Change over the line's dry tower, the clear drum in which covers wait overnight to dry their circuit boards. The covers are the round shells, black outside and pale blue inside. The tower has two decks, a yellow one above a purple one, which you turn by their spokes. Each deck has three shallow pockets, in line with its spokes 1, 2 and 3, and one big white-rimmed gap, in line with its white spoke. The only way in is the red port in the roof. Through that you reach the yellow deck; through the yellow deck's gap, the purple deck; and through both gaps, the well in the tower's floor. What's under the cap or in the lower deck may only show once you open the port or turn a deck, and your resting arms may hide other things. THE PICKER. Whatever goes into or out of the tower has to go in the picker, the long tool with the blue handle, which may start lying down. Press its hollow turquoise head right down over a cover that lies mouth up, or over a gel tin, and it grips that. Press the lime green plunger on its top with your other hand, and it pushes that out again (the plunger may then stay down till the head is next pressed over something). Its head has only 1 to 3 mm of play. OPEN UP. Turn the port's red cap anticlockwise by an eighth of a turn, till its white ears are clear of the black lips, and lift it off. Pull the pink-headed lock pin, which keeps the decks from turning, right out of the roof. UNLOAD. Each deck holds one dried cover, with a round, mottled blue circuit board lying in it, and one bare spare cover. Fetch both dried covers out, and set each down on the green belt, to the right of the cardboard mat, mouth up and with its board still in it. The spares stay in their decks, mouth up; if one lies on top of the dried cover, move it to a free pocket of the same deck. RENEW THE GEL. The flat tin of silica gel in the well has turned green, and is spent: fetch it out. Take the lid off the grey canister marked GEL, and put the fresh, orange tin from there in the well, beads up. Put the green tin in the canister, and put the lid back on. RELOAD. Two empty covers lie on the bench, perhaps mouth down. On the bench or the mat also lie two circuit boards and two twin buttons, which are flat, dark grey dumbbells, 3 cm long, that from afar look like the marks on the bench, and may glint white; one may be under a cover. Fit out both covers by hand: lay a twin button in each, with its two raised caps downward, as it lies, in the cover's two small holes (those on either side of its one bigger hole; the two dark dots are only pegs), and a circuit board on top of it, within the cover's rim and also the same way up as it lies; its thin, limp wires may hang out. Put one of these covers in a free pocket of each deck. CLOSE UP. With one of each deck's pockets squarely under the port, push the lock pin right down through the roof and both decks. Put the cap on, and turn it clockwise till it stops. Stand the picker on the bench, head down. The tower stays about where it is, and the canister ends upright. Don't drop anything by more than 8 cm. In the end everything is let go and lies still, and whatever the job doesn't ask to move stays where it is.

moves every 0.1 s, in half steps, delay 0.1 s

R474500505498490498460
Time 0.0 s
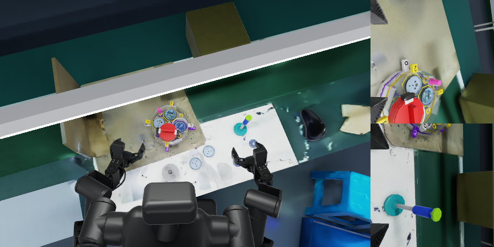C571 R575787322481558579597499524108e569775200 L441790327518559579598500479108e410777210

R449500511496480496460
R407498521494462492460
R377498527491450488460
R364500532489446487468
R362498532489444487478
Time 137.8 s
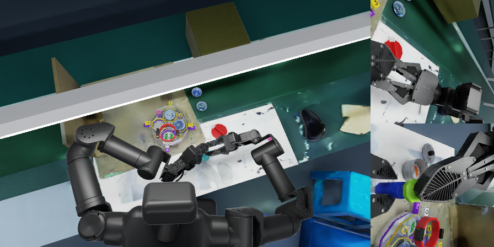C571 R527797315415550483479499598024e607751243 L530779317565550558567499426000e411722305

L498480502
L498492502
hold
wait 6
L483494485
L466486470
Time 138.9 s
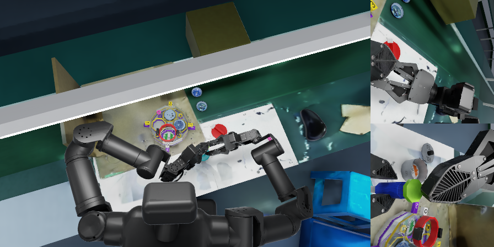C571 R527796315415550483479498598024e607751243 L530775317564550558567500426000e410720305

R500484502 L440472465496500504500
R500466502 L420462468494496506500
R503458520 L406442499489488511500
R506460538 L401434521483484515500
R509482562 L398424544491486511500
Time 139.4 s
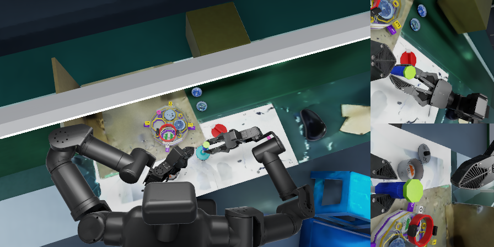C571 R527790317415550482478498598024e607750245 L510767311556560557572498430000e393711296

R512508577498502500490 L394434544494490508500
R509516562 L386460548502496502500
R508510542 L385478550512504493500
R507506520 L380508545513510487500
R502504508 L386522540517512483500
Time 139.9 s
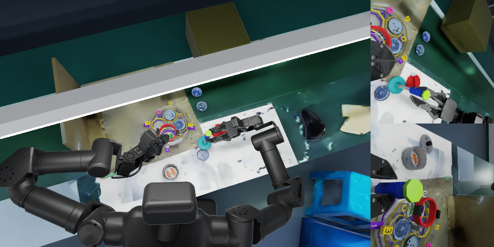C571 R530791330415549482479499598024e601753255 L483757322556560557572500430000e368703268

L409528529511508485500
Re506488506 L437528517505504490500
Re506488506 L470514508
R506504500 L488510503
hold
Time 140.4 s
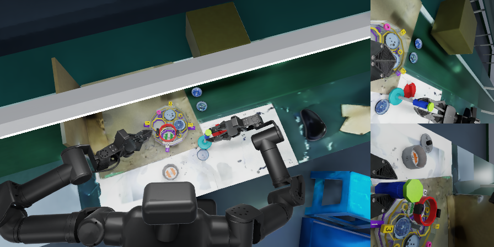C571 R530791331415549482479499598024e601752256 L467760327565549558567500426000e359713240

hold
hold
hold
hold
hold
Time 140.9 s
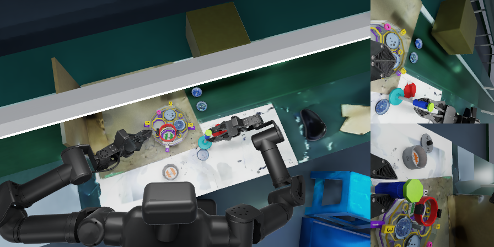C571 R530792331415549482479499598024e602752256 L467761327565549558567500426000e359713240

hold
R497504474498498498490
R495510446
R492516426
R490518418
R491522444
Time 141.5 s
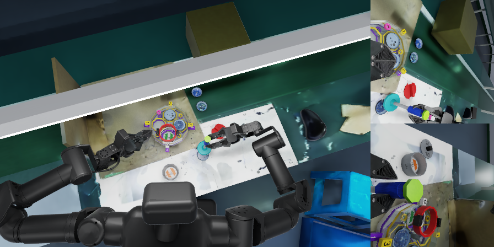C571 R529792323415550482479499598024e606750250 L467761327565549558567500426000e359713240

R494526470
R495516490
R496508494
R498504498
hold
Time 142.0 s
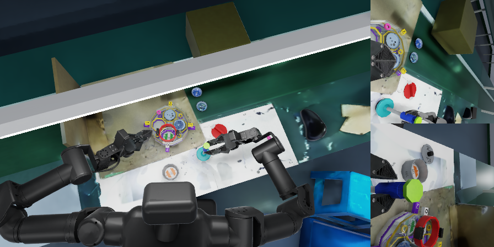C571 R528796316415550481479500598024e608749245 L467761327565549558567500426000e359713240

hold
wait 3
R498504500
R498504500
R500500500
R500502500
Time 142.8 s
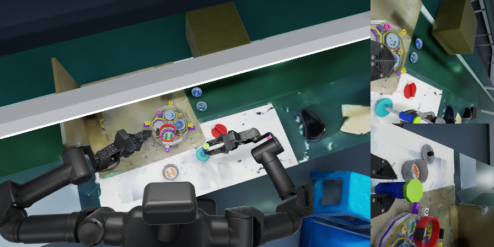C571 R527797316415550481478500598024e607750245 L467761327565549558567500426000e359713240

R500506500
R500510500
R500512500
R500514500
R500516500
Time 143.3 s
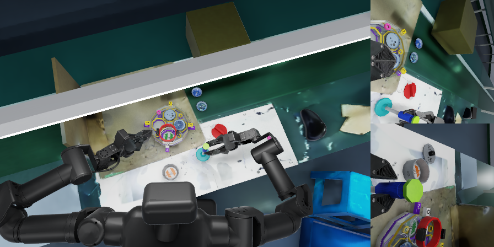C571 R527799316415550481478500598024e607750245 L467761327565549558567500426000e359713240

R500514500
R502510498
hold
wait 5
R500480500 L513510509
R500458500 L525522519
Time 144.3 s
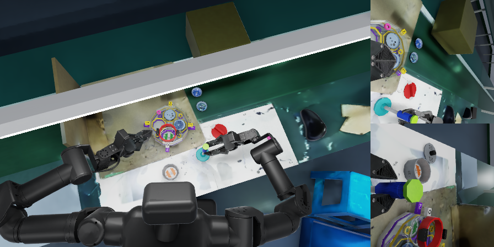C571 R527800316415550481479500598024e607751246 L467761328565549558567500426000e359713241

R489430511504500502490 L527528521
R477416519506500502490 L525528521
R454396531506498502490 L515518513
R436384540 L504508504
R424376542506498502490
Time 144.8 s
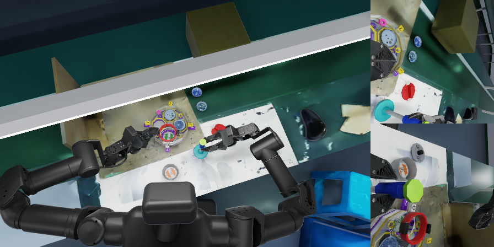C571 R521783319415550481479501598024e608747249 L473766332565549558567500426000e361712252

R424376538506498502490e466504570
R414390541504498504490e452508581
R404398545504498504490
R393438550
R385468556502498502490
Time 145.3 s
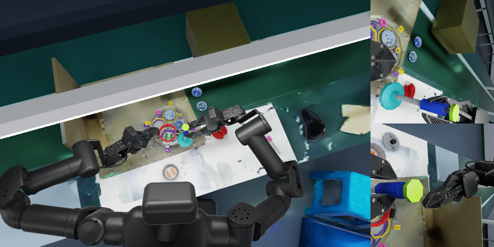C571 R500759329415549481479501598024e598748267 L473766332565549558567500426000e361712252

R393506550
R406522547502500502490
R446536529
R477536513
R496522506
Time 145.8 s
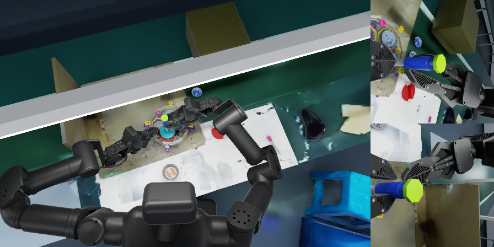C571 R480764339415549481478500598024e582750280 L473766332565549558567500426000e361712252

R496506500
R498494502
R498492502
R498492502
R498492502
R498494502
R498494502
R500496502
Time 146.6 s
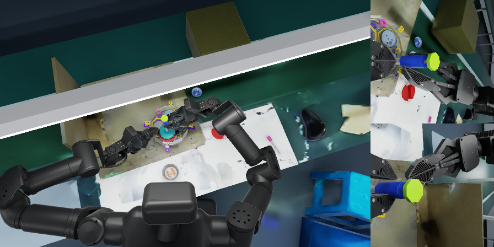C571 R480767339415549481479500598024e581751280 L473766332565549558567500426000e361712252

hold
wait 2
R500514500
R500528500500502498490
R500540498
R500542496
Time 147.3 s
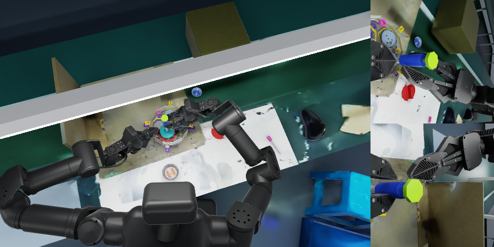C571 R480769340415549482479499598024e581752279 L473766332565549558567500426000e361712252

R502542498
R500542496
R500542496
R498542496
R498542498
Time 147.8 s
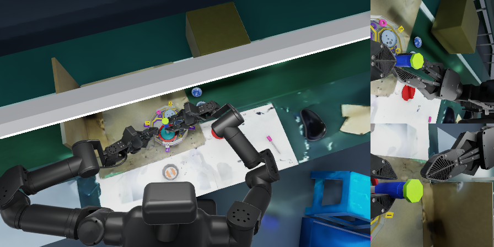C571 R480778340415549482479500598024e581755277 L473766332565549558567500426000e361712252

R498542496
R500542496
R500540496
R500536498 L515502511
R500532498 L527506525
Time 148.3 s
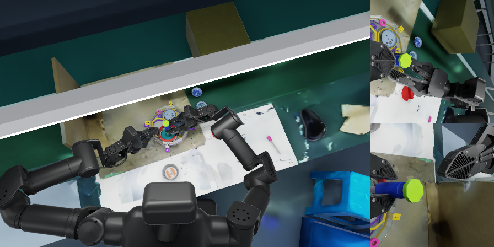C571 R480786340415549482479500598024e579757276 L473766333564549558567500426000e362712254

R500520498 L544510536
R498510496 L548514541
R498504498 L538520530
R498504498 L523528515
R500500496 L508532506
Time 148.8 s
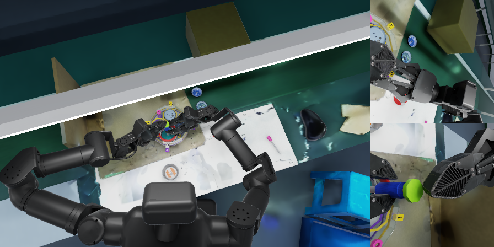C571 R480789340415549482479500598024e579758275 L482768341565549558567500426000e367710268

R500498496 L504534498
R500496498 L500522496
R500492498 L500516494
R498492500 L498514494
R498492500e496506496 L498512494
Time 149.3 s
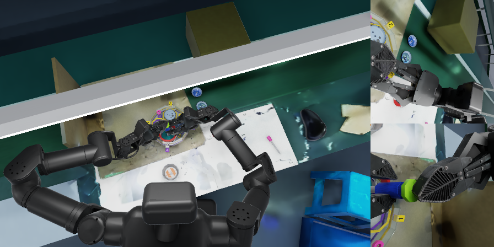C571 R480789340415550482480501598024e579758275 L483772342565548559567500426000e368711270

R498494502 L500494496
R498496500 L500478496
L502468498
L502466500
L502478500
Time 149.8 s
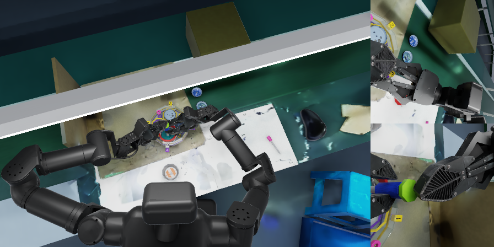C571 R480788340415549482479500598024e578759275 L482769342564550558567500426000e368710270

L502488500
L502496498
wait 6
L483492485
L466486470
R500486500 L457510452494488504534
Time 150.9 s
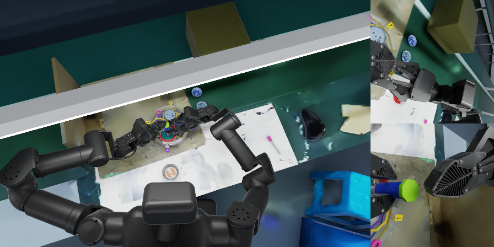C571 R480788340415549482479500598024e578759275 L480766339565550558567500426000e367709268

R500474500 L459538438486476507534
R500460502502500502490 L489582437476466509528
R502454504 L509614447473458512511
R502452504 L527632440469458514500
R502450504 L525636441467456514500
